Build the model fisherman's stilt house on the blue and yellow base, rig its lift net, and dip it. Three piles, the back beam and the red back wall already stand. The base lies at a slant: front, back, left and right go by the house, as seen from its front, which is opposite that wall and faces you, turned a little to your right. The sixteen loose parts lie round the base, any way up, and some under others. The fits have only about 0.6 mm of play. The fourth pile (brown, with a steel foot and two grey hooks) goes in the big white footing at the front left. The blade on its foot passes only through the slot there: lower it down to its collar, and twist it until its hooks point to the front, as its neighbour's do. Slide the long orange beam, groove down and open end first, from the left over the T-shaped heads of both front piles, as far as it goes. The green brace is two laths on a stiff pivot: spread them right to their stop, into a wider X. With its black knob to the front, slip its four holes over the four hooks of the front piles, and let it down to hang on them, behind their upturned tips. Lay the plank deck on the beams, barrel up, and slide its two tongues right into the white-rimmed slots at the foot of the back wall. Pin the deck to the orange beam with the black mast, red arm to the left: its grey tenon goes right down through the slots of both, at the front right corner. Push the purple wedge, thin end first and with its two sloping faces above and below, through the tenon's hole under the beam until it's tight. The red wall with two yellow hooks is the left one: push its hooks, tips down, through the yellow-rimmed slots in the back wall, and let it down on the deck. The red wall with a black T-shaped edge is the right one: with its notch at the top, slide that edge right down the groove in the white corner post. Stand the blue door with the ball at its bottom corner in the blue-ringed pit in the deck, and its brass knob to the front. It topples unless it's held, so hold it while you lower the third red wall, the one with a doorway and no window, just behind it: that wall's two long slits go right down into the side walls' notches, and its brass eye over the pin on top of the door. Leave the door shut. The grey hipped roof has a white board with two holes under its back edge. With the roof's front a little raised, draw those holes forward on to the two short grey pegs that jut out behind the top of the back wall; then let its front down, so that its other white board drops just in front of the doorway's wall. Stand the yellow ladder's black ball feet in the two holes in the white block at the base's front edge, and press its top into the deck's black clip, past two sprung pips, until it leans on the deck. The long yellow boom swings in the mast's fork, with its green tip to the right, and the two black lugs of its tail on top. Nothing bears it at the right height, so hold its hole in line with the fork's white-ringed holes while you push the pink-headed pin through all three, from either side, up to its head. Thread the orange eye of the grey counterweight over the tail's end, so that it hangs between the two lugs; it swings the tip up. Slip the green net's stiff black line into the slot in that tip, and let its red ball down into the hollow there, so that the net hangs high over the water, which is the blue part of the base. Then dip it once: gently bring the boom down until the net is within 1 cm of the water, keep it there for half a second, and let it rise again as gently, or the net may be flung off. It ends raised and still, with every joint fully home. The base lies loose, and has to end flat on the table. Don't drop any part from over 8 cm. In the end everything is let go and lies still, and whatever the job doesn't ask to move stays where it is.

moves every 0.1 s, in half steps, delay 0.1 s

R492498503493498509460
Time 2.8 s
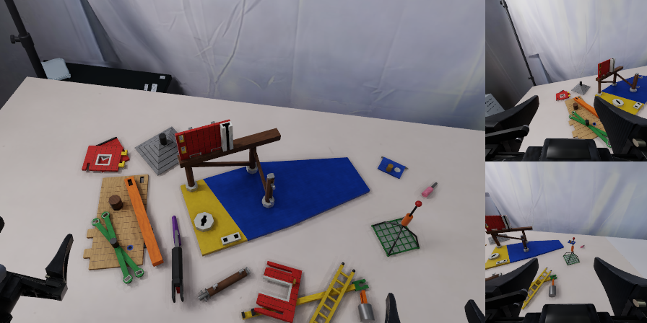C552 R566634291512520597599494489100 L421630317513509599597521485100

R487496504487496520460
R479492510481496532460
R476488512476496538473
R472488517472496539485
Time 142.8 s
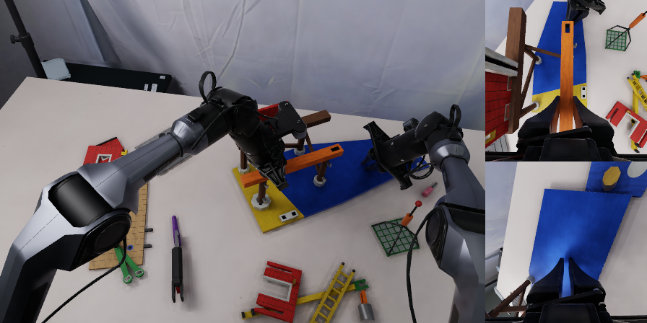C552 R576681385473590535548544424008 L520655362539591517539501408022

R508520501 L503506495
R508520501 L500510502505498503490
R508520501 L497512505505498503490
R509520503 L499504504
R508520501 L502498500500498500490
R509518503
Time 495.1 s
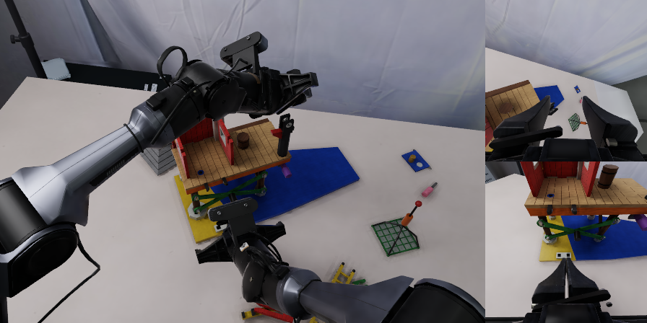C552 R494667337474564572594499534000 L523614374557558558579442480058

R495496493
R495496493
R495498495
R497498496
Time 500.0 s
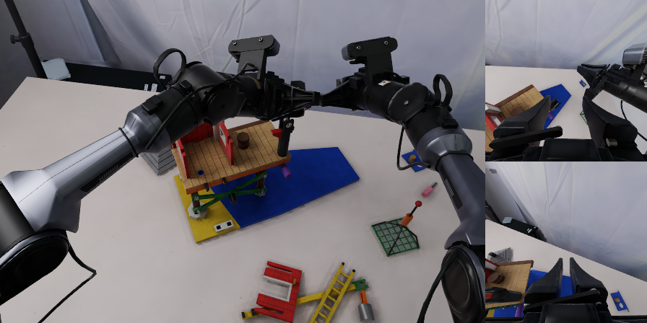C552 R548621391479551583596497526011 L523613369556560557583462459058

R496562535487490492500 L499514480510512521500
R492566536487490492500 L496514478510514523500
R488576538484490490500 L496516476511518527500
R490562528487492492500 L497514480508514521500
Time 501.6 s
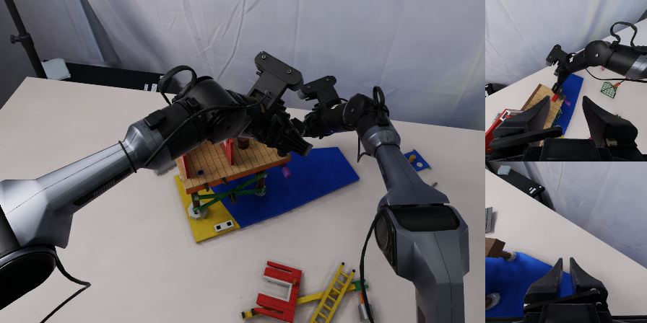C552 R538664403471575559589498546011 L520619361548569554573503432058

R494542503493498497500 L495514485505510515500
R496534503 L497514484505510515500
R499528504 L496514487505510515500
R501526506500500498500 L496514487503510516500
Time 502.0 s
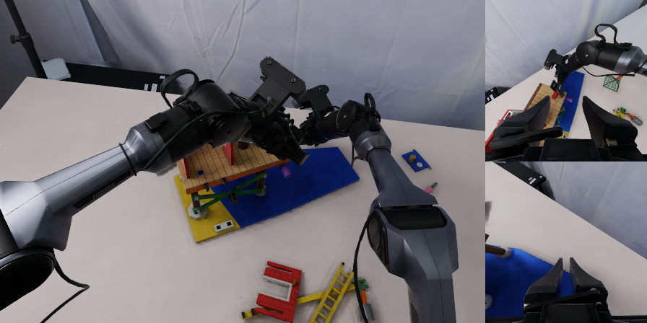C552 R536672403471578555587499548011 L520621359546571554568511427058

R503526506 L496516487502508514500
R501526506 L496516487502508514500
R501522508500502500500 L498514486502508514500
R501522508 L498512486502508514500
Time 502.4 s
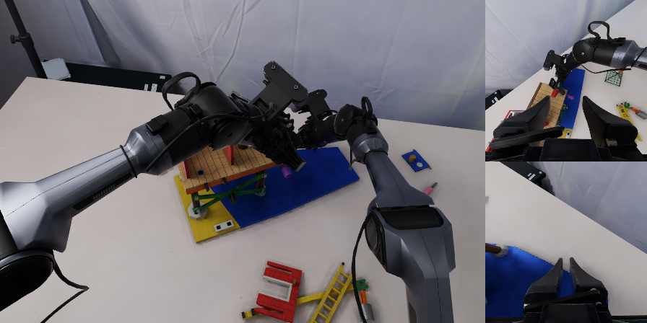C552 R536675402471579554587499549011 L519622358544572553564516425058

R501520506 L498510488502506510500
R501512506 L499508492501504508500
R501504508 L499508492
R501504508 L499506494
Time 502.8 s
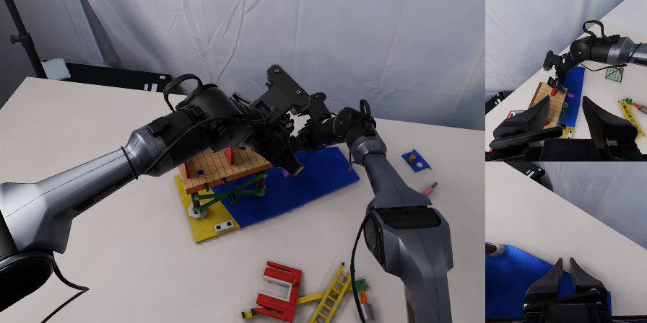C552 R536677402471580553587500549011 L519623357543573553561519423058

R501504508 L499506494
R501504508 L499506494
R501502506 L499504496
R501500504
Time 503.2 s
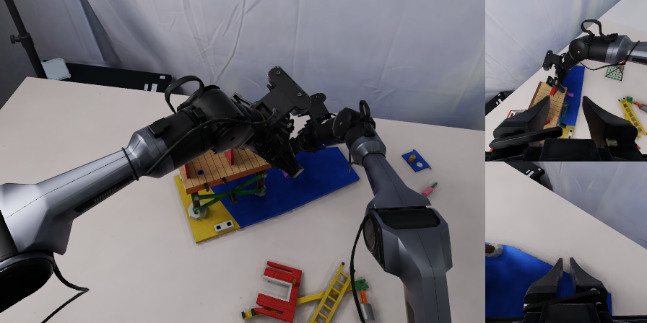C552 R536678403471580553588500548011 L519623357543574552560520423058

hold
hold
hold
hold
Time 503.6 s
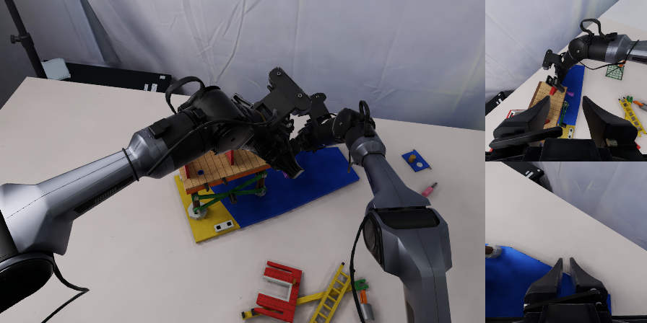C552 R536678403471579554588499548011 L519624356542574552560521423058

L497510492504508512500
L491520485508518523500
L489530482511526531500
L489532480512530535500
L487530480512530535500
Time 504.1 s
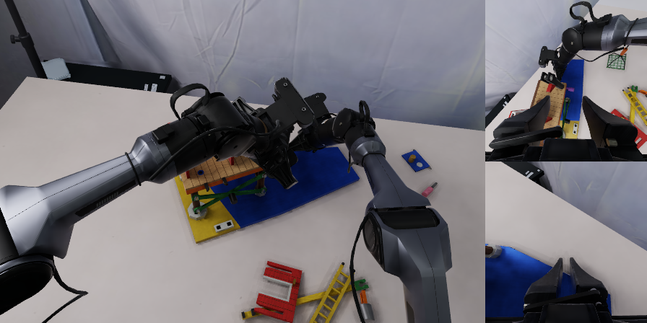C552 R536678403471579554588499548011 L518627354538577551549530418058

L487530480512530535500
L485532482510530535500
L485534482510530535500
L485534482510532535500
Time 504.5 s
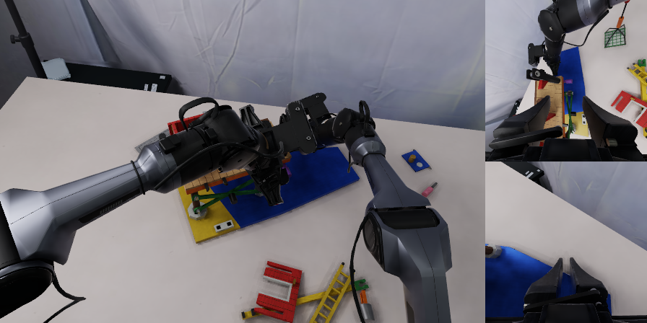C552 R536678403471579554588499548011 L516632351533580550530541414058

L485536482510532535500
L485536484508532535500
L483538485508532537500
L481540485506532537500
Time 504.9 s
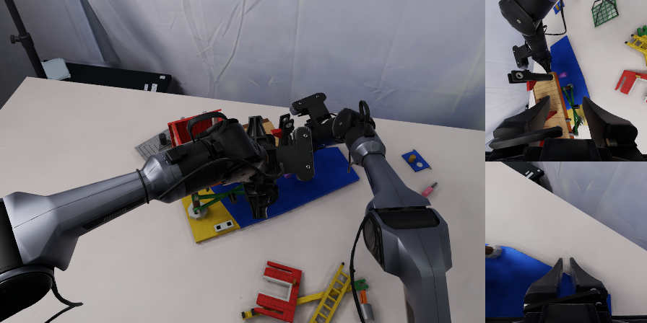C552 R536678403471579554588499548011 L513638347525584549502550413058

L481544485506532537500
L482548487504532538500
L480550487504532538500
L480552487502532538500
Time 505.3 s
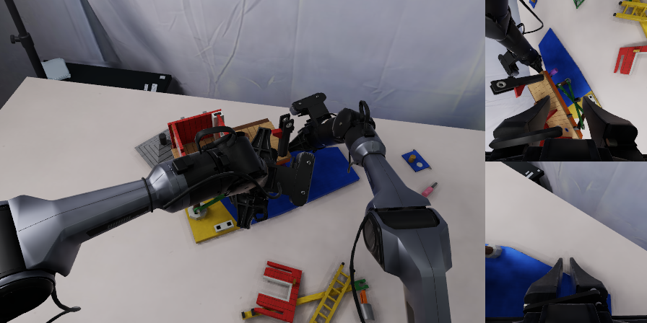C552 R536678403471579554588499548011 L510642345518586548476551417058

L478552487502530538500
L478552487502532538500
L476552488500532538500
L476552490500532538500
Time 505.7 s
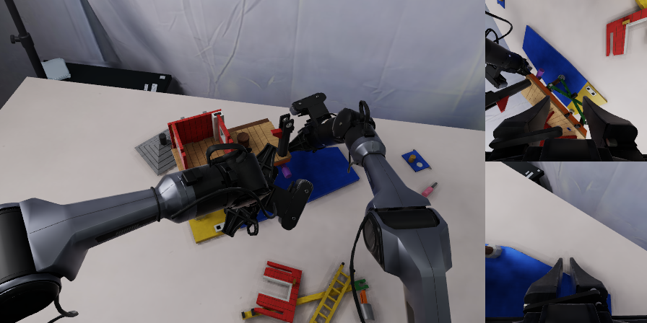C552 R536678403471579554588499548011 L506649342510588547452546425058

L474552490500532538500
L472552490500532538500
L472552490499532541500
L470552493499532541500
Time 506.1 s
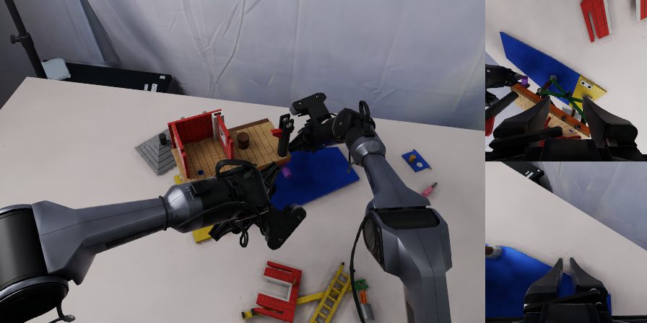C552 R536678403471579554588499548011 L503655341502588547431536436058

L468552493499532541500
L467554495496532539500
L467556497496532539500
L466556504496528535500
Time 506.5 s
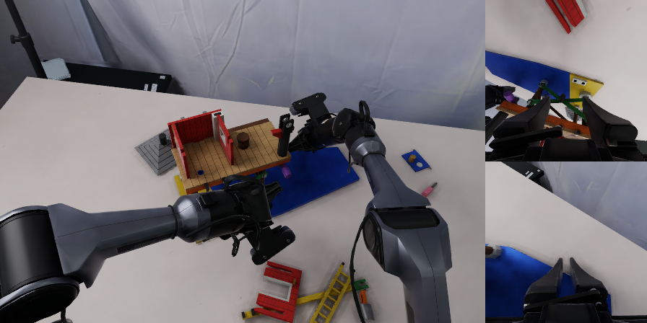C552 R536678403471579554588499548011 L498662340494588547416520450058

L467552508497524531500
L471546509496518527500
L479534510497512517500
L486530511498506511500
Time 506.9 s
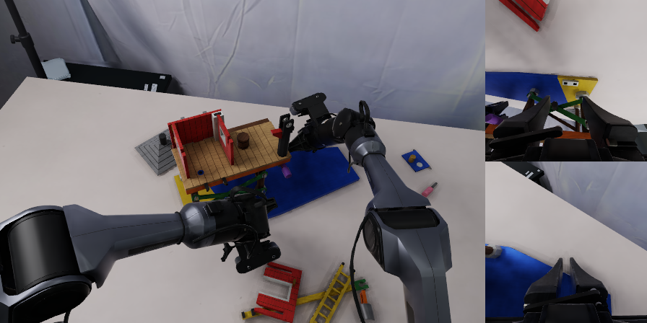C552 R536678403471579554588499548011 L494668340487587547408507461058

L490530512
L490530514
L488532514
L488530514
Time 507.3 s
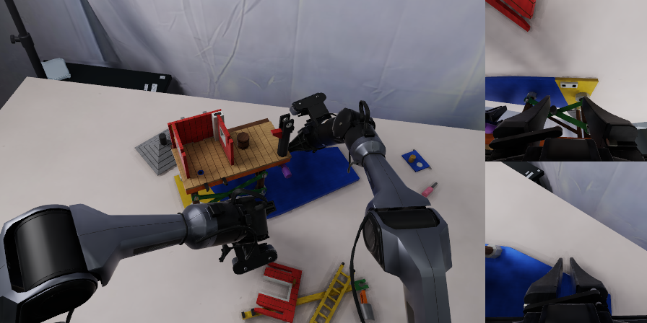C552 R536678403471579554588499548011 L493671341485587547407504464058

L488530514
L490528512
L489524510
L491520508
